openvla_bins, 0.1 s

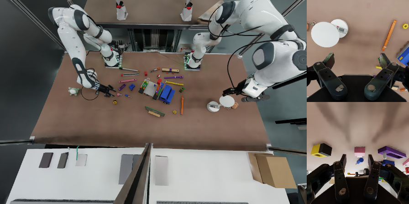R -438 -97 1095, 69 33 64, 15 -93 32, 50. L 524 -52 668, 3 28 96, -99 11 0, 84. Camera 1053, 0 -31 -95

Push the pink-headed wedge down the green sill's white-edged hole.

128 128 128 128 128 128 151 128 128 128 128 128 128 255
